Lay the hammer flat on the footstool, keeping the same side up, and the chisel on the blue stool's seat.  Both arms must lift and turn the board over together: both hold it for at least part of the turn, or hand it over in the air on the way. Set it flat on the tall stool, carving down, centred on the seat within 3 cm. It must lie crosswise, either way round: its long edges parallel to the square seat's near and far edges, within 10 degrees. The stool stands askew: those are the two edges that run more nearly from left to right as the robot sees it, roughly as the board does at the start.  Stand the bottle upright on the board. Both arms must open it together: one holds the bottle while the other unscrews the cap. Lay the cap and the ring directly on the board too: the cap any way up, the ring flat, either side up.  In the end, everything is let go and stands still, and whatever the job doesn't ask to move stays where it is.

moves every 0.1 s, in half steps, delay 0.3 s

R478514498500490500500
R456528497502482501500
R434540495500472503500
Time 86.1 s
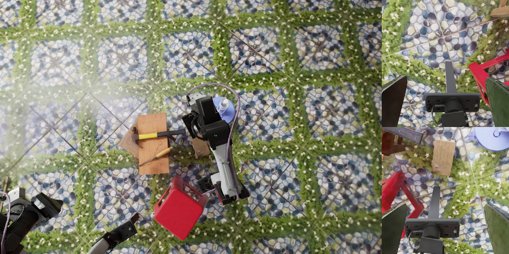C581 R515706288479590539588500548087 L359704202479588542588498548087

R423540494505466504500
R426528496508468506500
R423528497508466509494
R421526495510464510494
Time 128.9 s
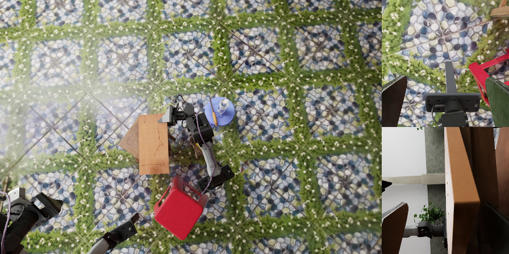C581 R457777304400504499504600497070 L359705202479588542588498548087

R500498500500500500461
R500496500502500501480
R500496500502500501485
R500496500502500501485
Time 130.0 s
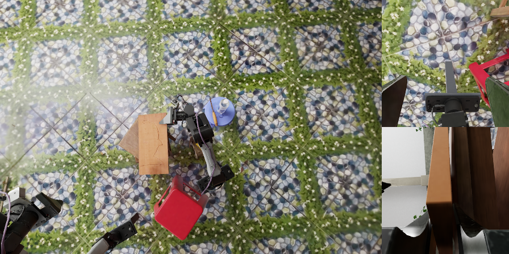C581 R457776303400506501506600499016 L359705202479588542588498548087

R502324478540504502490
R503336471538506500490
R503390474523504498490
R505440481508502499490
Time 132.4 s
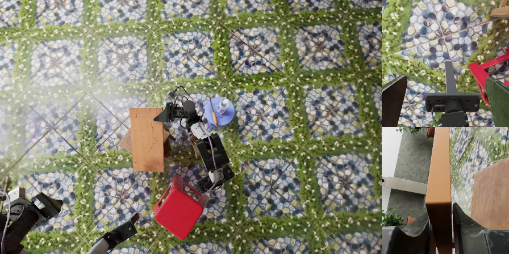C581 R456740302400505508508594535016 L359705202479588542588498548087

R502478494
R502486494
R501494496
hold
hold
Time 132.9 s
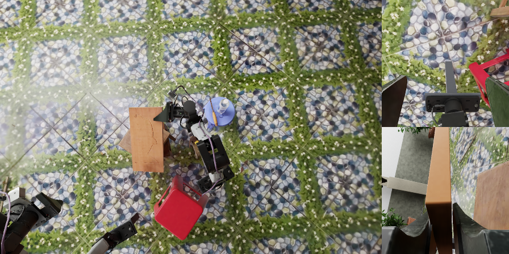C581 R457737302400504508506593535016 L359705202479588542588498548087

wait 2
R501468493512500502490
R500440487520502501490
R500414484530504501490
R499434489525504497490
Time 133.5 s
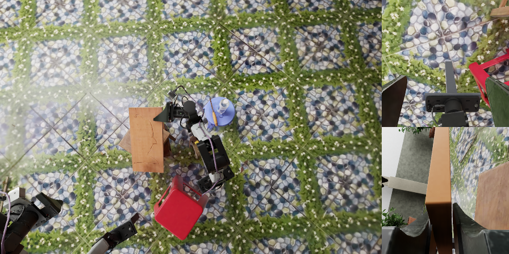C581 R457736301400504508506593535016 L359705202479588542588498548087

R495446491527506496490
R493452497526510493490
R491450498529512493490
R491430495539514493490 L522504505501498493500
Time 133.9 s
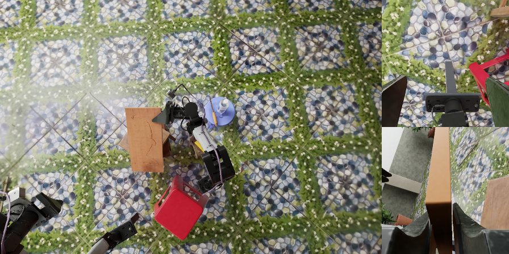C581 R458722297400500507503587549016 L359705202479588542588498548087

R489418494546516494490 L542508508501494486500
R490432502541516494490 L546510509501494483500
R490434502543518494490 L566516510500492474500
R490438502543518494490 L583518508501488467500
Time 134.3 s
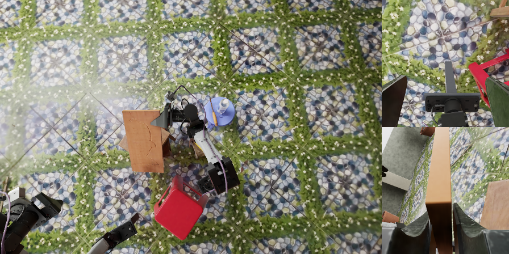C581 R457713292400501508505580560016 L360705203480588543587496548087

R489440504543518494490 L591518509502488466500
R490432500548518495490 L600516507503486461500
R490426497552518496490 L603512506504484460500
R491430498552518496490 L600510507503484461500
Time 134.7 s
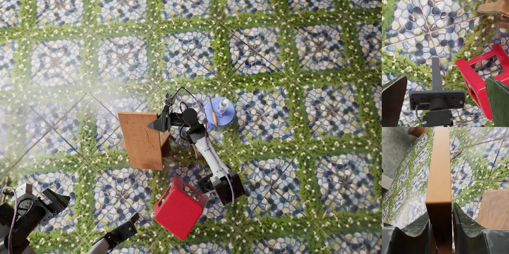C581 R456706288401501511509571570016 L367707206487590542586489551087

R489430494556518494490 L600506514504484460500
R488434493560518492490 L600504522506482458500
R488440498556518494490 L585500522506484464500
R488440493563518495490 L576484536507484462500
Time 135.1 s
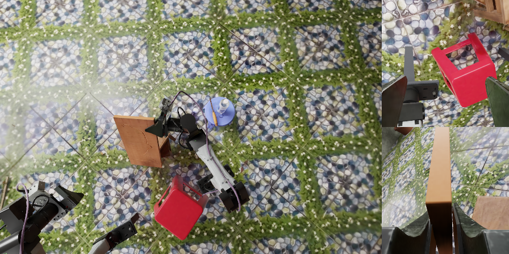C581 R455699282401502514513557581016 L382710208501591541579474556087

R488438490569520494490 L569470551509482461500
R490440500561518498490 L554472544507488469500
R491436498565518499490 L549464558507488469500
R490432497570520500490 L545458568506488467500
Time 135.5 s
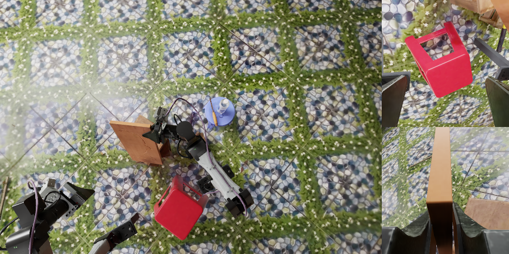C581 R452696276402506517518541589016 L394711212513590542569462561087

R489434501566518502490 L540460558506490471500
R487436497570518503490 L545458559502490468500
R487442497574520501490 L549454560502490466500
R489446504568520501490 L543460548501492470500
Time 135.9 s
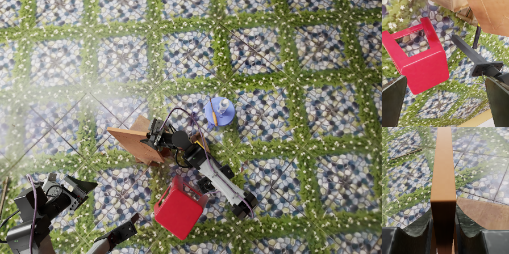C581 R451696270402508520521527594015 L398707219520587545562453563087

R489462501570520500490 L547464546498492468500
R486476501572522497490 L551460549496492463500
R485476509567520500490 L546464542498494468500
R482476506572520500490 L547464546496494466500
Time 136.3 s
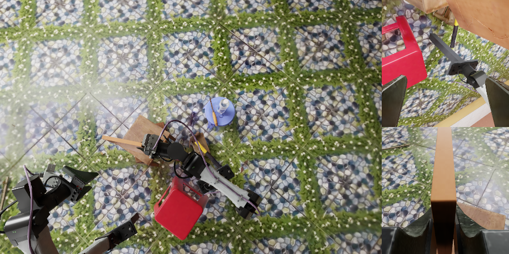C581 R448695263403508522523506597015 L403701229527583549552444565087

R481470505578522502490 L552462547495492462500
R486452514573520508490 L544464541497494469500
R483462512575520506490 L540472533496496471500
R481472518576524505490 L537476525493496474500
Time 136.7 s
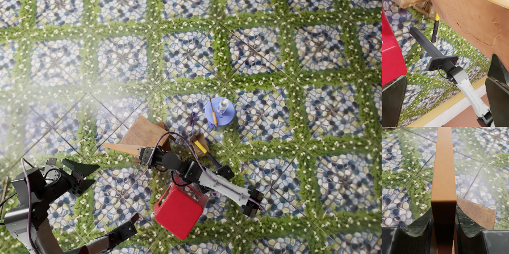C581 R445703257404513524523487597015 L408695238535578552542437565087

R485472524570526506490 L533480519495498478500
R484472520566522505490 L528488510494500482500
R483472527563524505490 L521496499493502487500
R482474529562524504490 L517498498494502488500
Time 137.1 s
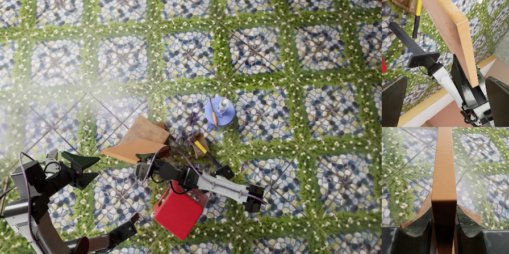C581 R442707251404511526521467592015 L411691244540573555534433566087

R480472525559520504490 L517498498495502491500
R483464527552518506490 L516500500495502491500
R486460530548518508490 L516500500495504491500
R486458527546518509490 L516500500496504492500
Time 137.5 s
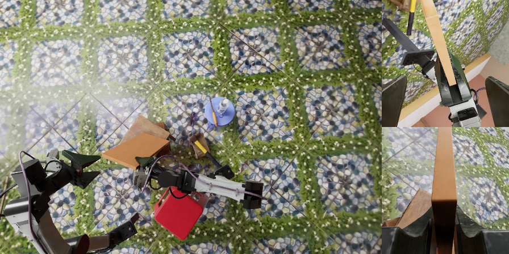C581 R441710249405510530523455586015 L412690244542573554532433567087

R485458524546516509490 L516500500496504492500
R484458520546514509490 L514500499496504492500
R484456520545514508490 L514500499496504492500
R485452521541514510490 L514500499496504492500
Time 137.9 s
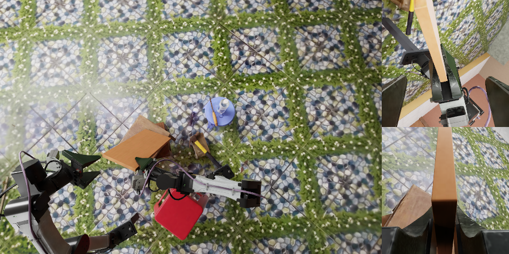C581 R440714249406510533523447582015 L412690244542573554531433567087

R488446524540512512490 L514500499496504492500
R490444525537512512490 L514500499496504492500
R491442526536512513490 L513502500495502493500
R490440525536512513490 L510502500497502495500
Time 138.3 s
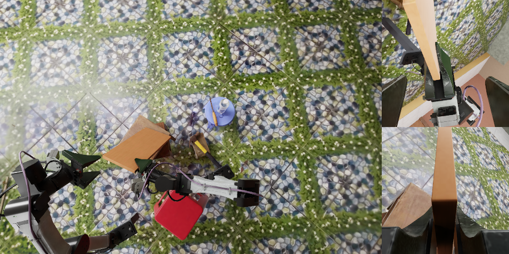C581 R439716248407510534523443579015 L412690244542573554531432567087

R490440525534510512490 L507500501
R488442524534510512490 L504498498
R490442522534510512490
R490442522534510512490
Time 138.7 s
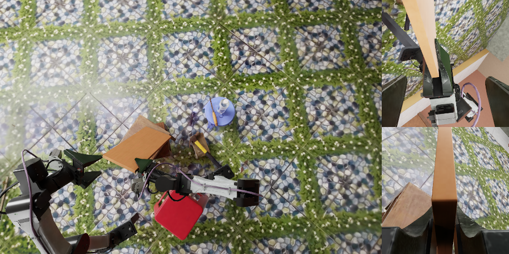C581 R440716248407510535523442578015 L414690244545573552530433568087

R490442522534510512490
R490442522534510512490
R490442522534510512490
R491442521532508511490
R493440518528506513490
R496440512526504513490
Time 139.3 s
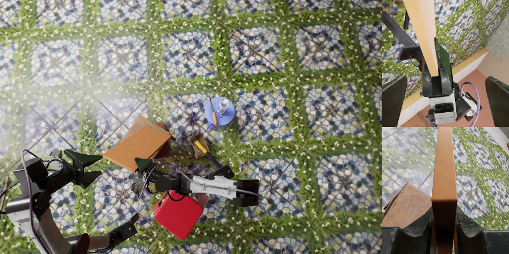C581 R439716249407510537524441577015 L414690244545572552530433568087

R494444508524502512490
R494448508522500510490
R493450505521500509490
R493450505521500509490
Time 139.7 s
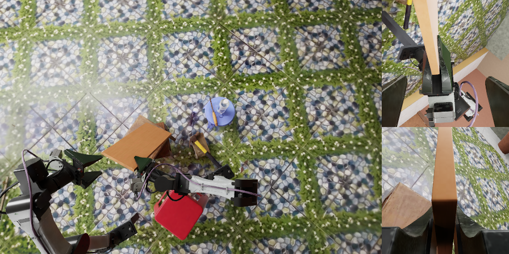C581 R439715251408508539527438574015 L414690244545572552530433568087

R493452505521500509490
R493452505521500509490
R493452505521498509490
R493452505521498509490
R493452505521498509490
R492452504521498509490
R493452505521498509490
R495454503519498508490
R495458503518498507490
R495460503518498507490
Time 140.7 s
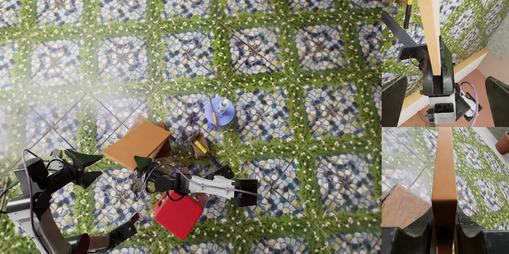C581 R439714251408506540528437573015 L414690244545573552530433568087

R495460503518498507490
R495460503518498507490 L506508505
R495460503516498508490 L513520513
R495460503516498508490 L520530524502500501495
R494464501515498507490 L522528533506498502495
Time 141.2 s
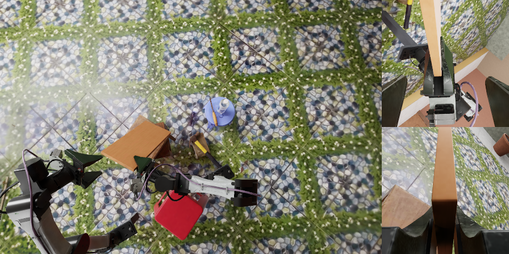C581 R439714251408505540528437572015 L414691244546573551530434569087

R494468501513498506490 L521528540510498503493
R496472502513498503490 L519530544512496504500
R496472502513500503490 L516530547512494504495
R496474502513500503490 L515530548512494507500
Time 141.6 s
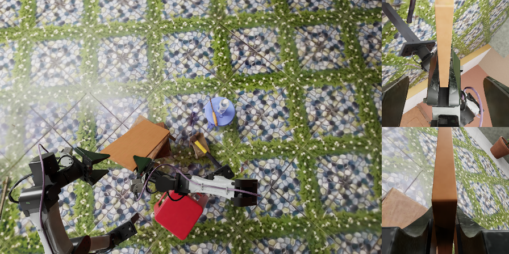C581 R439712251408503540529436571015 L419699246549575545530437572081

R496472502512500504490 L510522544512494507500
R496474502512500504490 L506518541512494507500
R496472502512500504490 L496510533512492507500
R496472502512500504490 L489504527511492509500
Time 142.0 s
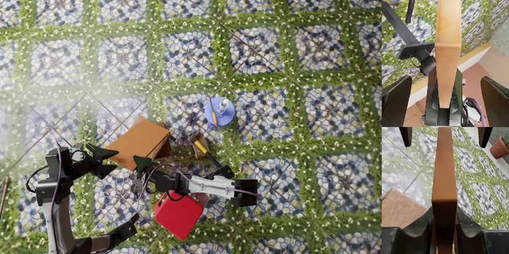C581 R439712251408503540529436571015 L424706250550574544529437572077

R496474502510500503490 L486498520509494508460
R496474502510500503490 L486492517511494509460
R496474502510500503490 L489492514509494508460
R496474502510500503490 L487492513508494509462
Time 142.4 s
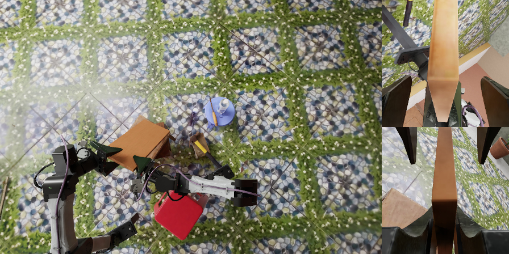C581 R439712251408503540529436571015 L426709253550574545529436572069

R496474502510500503490 L488494511507494508469
R494478498512496502490 L488492511509496508486
R494478498510496503490 L488492511507494508486
R494478498509496502490 L488492511507494508486
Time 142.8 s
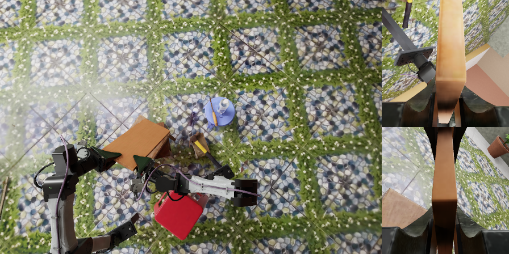C581 R439711252409502541530436570015 L426709253550574546529436571015

R487498494517498498490 L480504509517496504490
R479514491523500493490 L471512507528498500490
R470538486536504488490 L463536504539500493490
R469552485543506486490 L464552507544504487490
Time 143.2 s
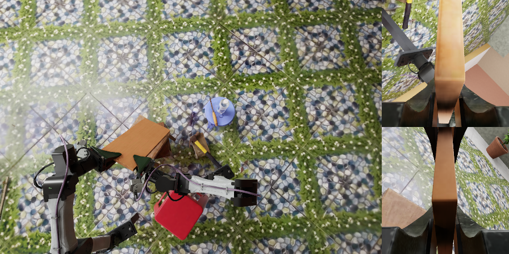C581 R439711252409502541530434569015 L425709254549573548529435570015

R482544493539508487490 L476540514539506490490
R486546499540508489490 L481542520542510490490
R486548501544508487490 L481542523547510487490
R485542496540506489490 L481538518541508487490
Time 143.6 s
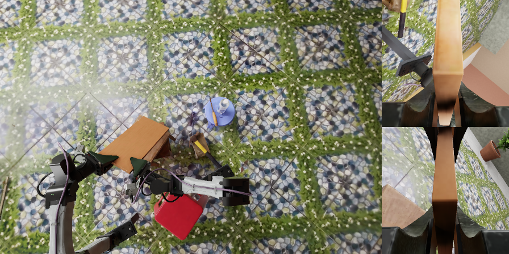C581 R433721249409505542524424560015 L419719250553563557524424561015

R485548496540506486490 L480542515541510487490
R487548497544506484490 L482540519545512485490
R490544497540504486490 L483538517541510484490
R491546498537504483490 L486542517538510485490
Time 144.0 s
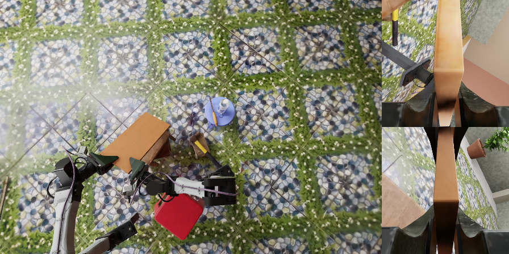C581 R430729250411505546520415548015 L416728251558551564520415549015

R494542501534504484490 L491536521534512487490
R496542499531504484490 L492534519531510487490
R497536497527502486490 L490530518527510489490
R497526495523500488490 L491518514522506489490
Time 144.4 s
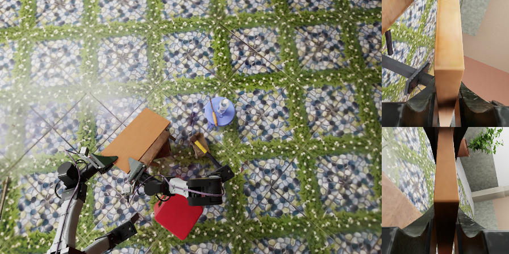C581 R427736250413504550515407534015 L413736252563535569515407534015

R497520495519498490490 L491512511520506491490
R495518493516498490490 L490510510516504493490
R493522492514496489490 L491514508515504491490
R492522491513496490490 L491516508513504493490
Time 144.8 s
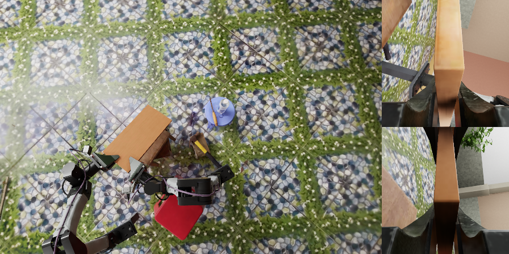C581 R426742251415503553511403523015 L412742254567525570511404524015

R490524490512496489490 L491516505512504492490
R490524490512496489490 L491516505511504493490
R493520489509496492490 L492512504509504495490
R494516488506494492490 L493508505508504496490
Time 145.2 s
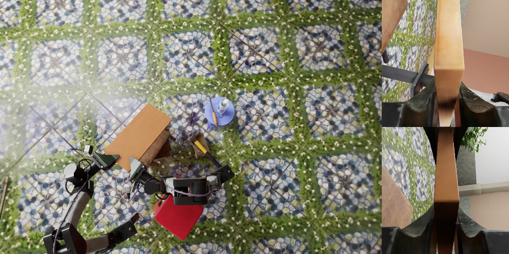C581 R426744252416502554509402518015 L412744254568519571508402518015

R497512487505494494490 L493504502505502497490
R497512487503494493490 L493504502
R497512487502494494490 L493504502
R496514486502494494490 L494506501
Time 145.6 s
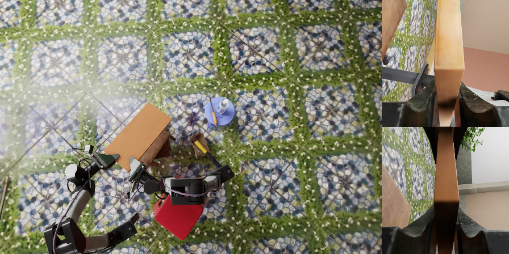C581 R425745252417502555508401515015 L411745255569516570507401515015

R496514486501494493490 L494506501
R496514486501494493490 L494508501
R496516486501492493490 L493508502
R497516487501492493490 L493508502
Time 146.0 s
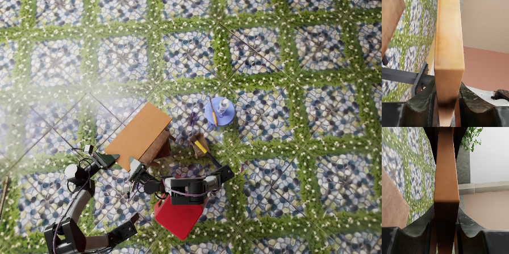C581 R425745252417501555508401514015 L411745255569515570507401514015

R497516487501492493490 L493508502
R496516486501492493490 L493508502
R496516486501492493490 L493508502
R496516486501492493490 L496508502
R496514486501492493490 L494506501
R496512486499492494490 L494504501
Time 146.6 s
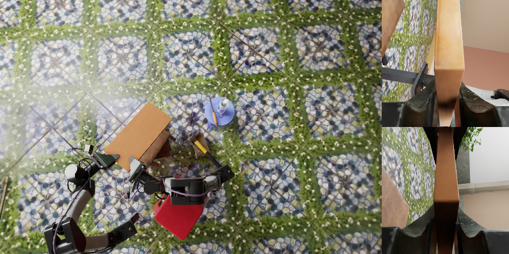C581 R425745252417501556508401513015 L412745255570514570506401514015

R496512486499492494490 L494504501
R496512486499492494490 L494504501
R496512486499492494490 L494504501
R496512486499492494490 L494504501
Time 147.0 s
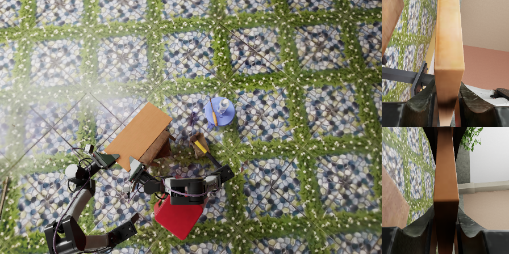C581 R425745252417501556507401513015 L412745255570514570506401513015

R496512486499492494490 L494504501
R497512487499492494490 L494502501
R496510489501494496490 L496502502
R498510490501494496490 L496500502
R498510490501494496490 L496500502
R498510490501494496490 L497500503
R498510490501494496540 L497500503
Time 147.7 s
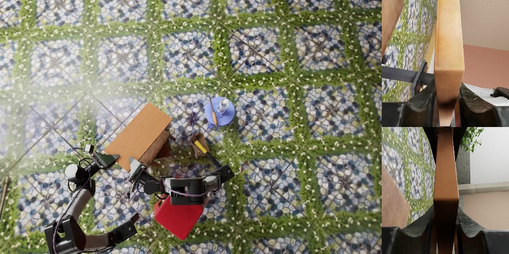C581 R425745252417502555507401513015 L411746255571513569505401513015

R498510490501494496540 L497500503
R499512492498496496540 L497498503
R509532508496502489535 L497482507509498505490
R510530510495504491530 L497476507515498507490
R513534513493506489516 L498474509515500507490
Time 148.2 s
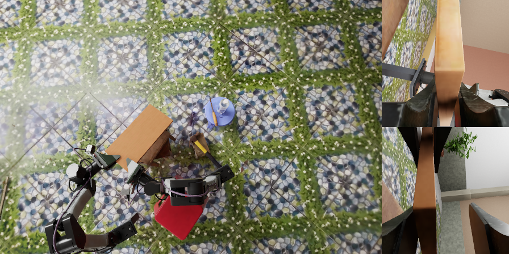C581 R423742249414498552509401511055 L411749254571516569503402519015

R514538514493508487500 L499472507515500507490
R514540514493508487500 L499472507515502507490
R514540514493508487500 L499472507515502504490
R514538514493508487500 L499470507515502504490
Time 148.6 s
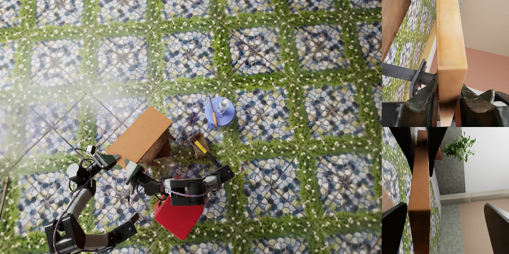C581 R423741248413497550510401511087 L411749254570517569503402520015

R514538514493508487500 L499470507516502505490
R514540514493508487500 L499470507516502505490
R514540514493508487500 L499470507516502505490
R514540514493508487500 L499470507516502505490
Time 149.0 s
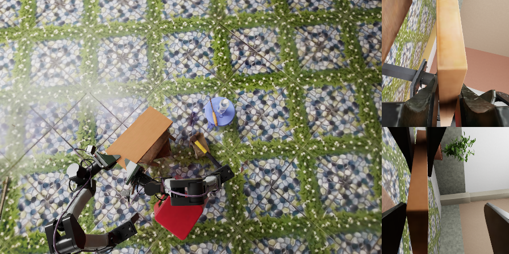C581 R423741248413497550510401511087 L411750254570517569503402521015

R514540514493508487500 L499470507516502505490
R532544511490510481500 L499470507516502505490
R552550506488514477500 L499470507516502505490
R580556500483516471500 L499470507516502505490
R598558500481522466500 L499470507515502504490
R585556507484520469500 L499470507515500504490
R589554523482524475500 L499484504515500504490
R598558538480528476500 L498496499515498504490
